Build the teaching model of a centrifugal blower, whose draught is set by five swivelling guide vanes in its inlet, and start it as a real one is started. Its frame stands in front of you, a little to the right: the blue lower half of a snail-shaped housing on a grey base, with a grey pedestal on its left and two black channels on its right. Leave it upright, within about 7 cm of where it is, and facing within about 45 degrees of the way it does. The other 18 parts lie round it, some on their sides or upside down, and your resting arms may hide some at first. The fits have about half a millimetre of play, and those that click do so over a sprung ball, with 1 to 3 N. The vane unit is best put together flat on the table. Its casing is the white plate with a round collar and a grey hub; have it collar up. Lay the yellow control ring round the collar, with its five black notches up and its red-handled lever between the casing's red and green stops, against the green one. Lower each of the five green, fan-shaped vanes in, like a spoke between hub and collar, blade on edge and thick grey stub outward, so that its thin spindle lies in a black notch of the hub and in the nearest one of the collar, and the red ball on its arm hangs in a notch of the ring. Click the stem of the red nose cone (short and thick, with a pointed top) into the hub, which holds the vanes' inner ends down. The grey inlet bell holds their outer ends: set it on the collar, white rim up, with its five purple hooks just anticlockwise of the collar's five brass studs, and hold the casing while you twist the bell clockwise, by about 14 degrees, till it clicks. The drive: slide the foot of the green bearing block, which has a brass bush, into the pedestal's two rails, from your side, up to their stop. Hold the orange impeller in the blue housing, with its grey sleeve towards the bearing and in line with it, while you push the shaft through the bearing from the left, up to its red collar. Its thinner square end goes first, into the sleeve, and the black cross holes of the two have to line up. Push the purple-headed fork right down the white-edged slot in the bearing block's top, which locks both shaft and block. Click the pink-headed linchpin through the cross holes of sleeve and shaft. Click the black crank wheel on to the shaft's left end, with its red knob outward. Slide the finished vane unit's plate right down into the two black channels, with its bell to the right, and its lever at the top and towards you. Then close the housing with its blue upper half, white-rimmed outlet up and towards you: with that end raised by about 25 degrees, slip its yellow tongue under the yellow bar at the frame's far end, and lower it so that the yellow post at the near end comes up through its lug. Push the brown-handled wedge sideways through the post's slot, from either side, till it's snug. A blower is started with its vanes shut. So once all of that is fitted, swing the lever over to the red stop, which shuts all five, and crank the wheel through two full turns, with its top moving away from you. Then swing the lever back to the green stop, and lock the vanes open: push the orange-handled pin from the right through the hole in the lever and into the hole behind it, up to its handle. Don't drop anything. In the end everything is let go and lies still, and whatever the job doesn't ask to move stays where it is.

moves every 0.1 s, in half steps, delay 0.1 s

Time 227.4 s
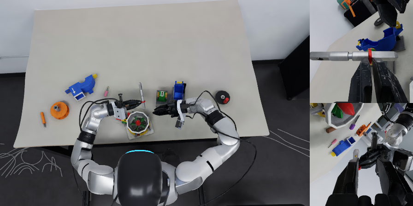C570 R497723323408539500472434431023e561691287 L485723330594519527508566425004e426723276

R490504503 L517496468516526508497
R491502501 L512500476512520506497
R494502502 L506502488507510503497
L502504496
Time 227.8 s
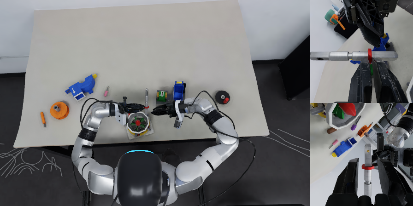C570 R496724323408540500471434431023e560691288 L487722326597521515495573432004e427722278

L498504501
hold
hold
L497502502
L497500502
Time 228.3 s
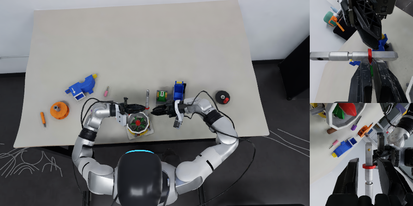C570 R496724323408540500471434431023e560691288 L488722325597521515494573432004e427722278

hold
hold
hold
hold
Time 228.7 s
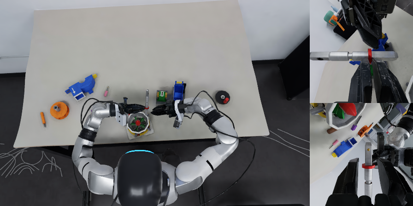C570 R496724323408540500471434431023e560691288 L487722326597521515495573432004e427723278

R490504500
R482508498
R478508496
R488506497500500503500
R490508497
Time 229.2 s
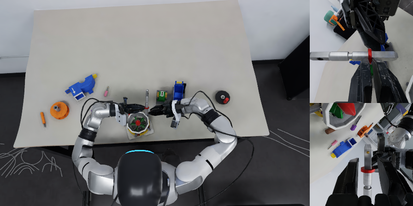C570 R492725323408539500472434430023e559692289 L487722326597521516495573432004e427723278

R489508498
R486508498
R485508496
R486510495
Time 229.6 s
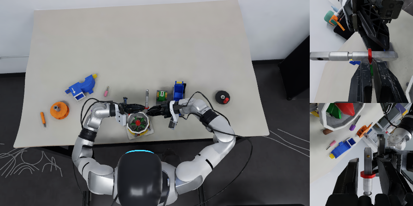C570 R490726322408539500472434430023e558693290 L487722326597521515495573432004e427723278

R490508497
R497504500
hold
hold
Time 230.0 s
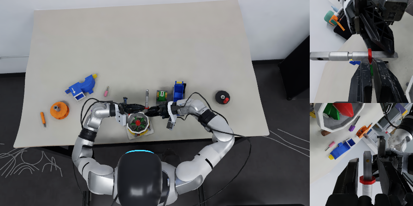C570 R489726322408539500472434430023e558694290 L487722326597521515495573432004e427723278

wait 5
R500502497500500500476
R499500498501500502477
R500500500501502502489
R501500502502502499490
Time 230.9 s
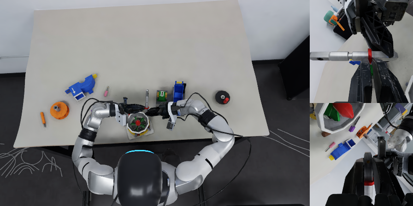C570 R489727322408538500472434430010e558694290 L487722326597521515495573431004e427723278

R501498502502500499490
R501500502502500499490
hold
L500500503500500500514
L501500502499500498513
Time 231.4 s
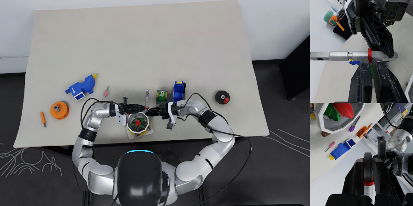C570 R489727322408539501472434430010e558694290 L487722326597521515495573432006e427723278

L500502500500500500509
hold
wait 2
L489500498
L478496496
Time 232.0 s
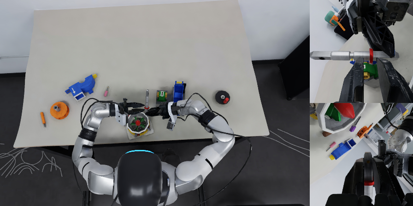C570 R489727322408539501472434430010e558694290 L487722326597521515495573432015e427722278

L462490495
L453486497497498500500
L455474513489490505500
L458464530484482512500
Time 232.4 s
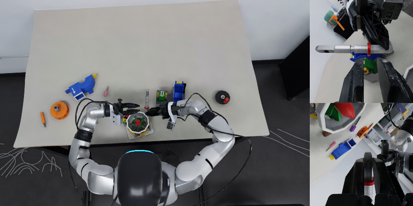C570 R489727322408539501472434430010e558694290 L480720325596522516495572430015e424719278

R492498520492512503490 L468452558474470522500
R485496541484526505490 L475448575464460526500
R477496561473542510490 L479460587458454530500
R476496569467550512490 L476478589452450532500
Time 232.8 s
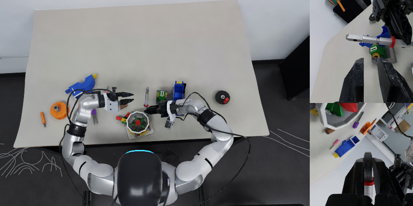C570 R487727329408538512463428442010e556696292 L476708339585542531501558418015e423707285

R472500574461558514490 L472498587453452531500
R471504573456564514490 L469512579457454529500
R469510567455568516490 L474518566466462525500
R472508564456568517490 L472520557470466524500
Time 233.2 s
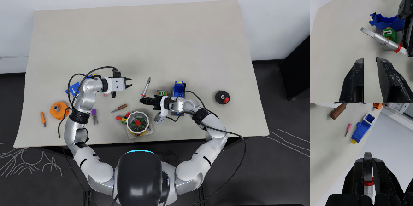C570 R482729340414538534453416472010e552700294 L474707350571560537512541410015e429698293

R472512557456568517490 L474518543478472518500
R472518550456566514490 L480516534483478515500
R473520544456568514490 L482512520490486510500
R474526536456566514490 L491504511496494505500
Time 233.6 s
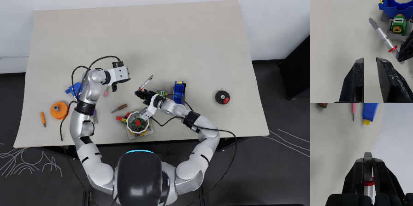C570 R477732349429542556457411513010e545707295 L472709356561570537520533408015e434693297

R476530532456568514490 L491500504
R480534527458568513490 L497498502
R480540517457566512490 L497498502
R486542515457568512490 L497498502
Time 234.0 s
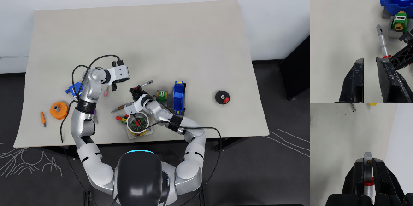C570 R471738353453555569481418554010e531713297 L471710356561570538520532407015e435692297

R488538504463558510490 L497498502
R503536500469550505490 L497498502
R509526496478534504490
R507520493485524503490
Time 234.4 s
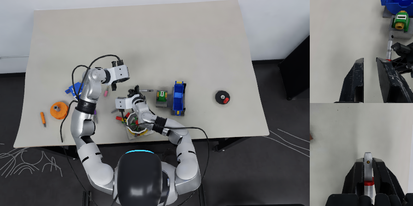C570 R472744354471566569503429570010e521714296 L471710356560570538520533408015e434692297

R509510491494512502490 Le496488498
R507504493 Le496488498
R500498493 L503502498
R495498494
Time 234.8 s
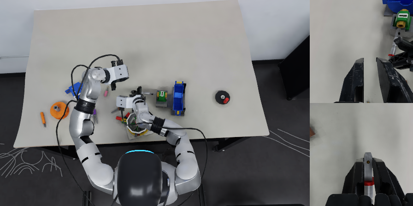C570 R474745354474568569507430571010e519715296 L471710356559571538520533408015e434691297

R491500491
R490500493
R490500493
R490500493
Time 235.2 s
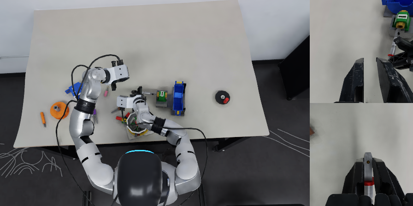C570 R474745354473568569507430571010e520715296 L471709356560570538520533408015e434691297

R491500494
R495500496
hold
hold
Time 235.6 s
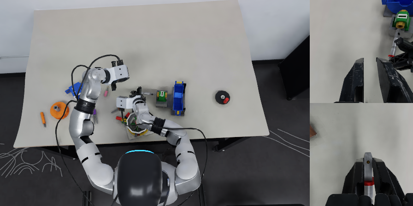C570 R473745353473567569506430571010e520715296 L471710356560571538520533408015e434691297

hold
hold
R503500498
R506500498
R508498497500498500490
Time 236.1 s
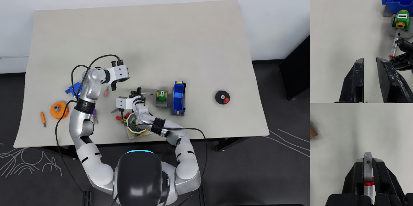C570 R473745352472567568505430571010e521715296 L471710356559571538520533408015e434691297

R513498501
R516498498
R516500498
R517500500
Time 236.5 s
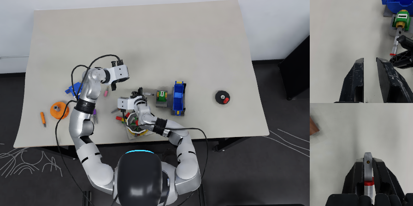C570 R475745352472567568505430571010e522715296 L471710356559571538520533408015e434691297

R514498499
R517498500
R517498500
R518500502
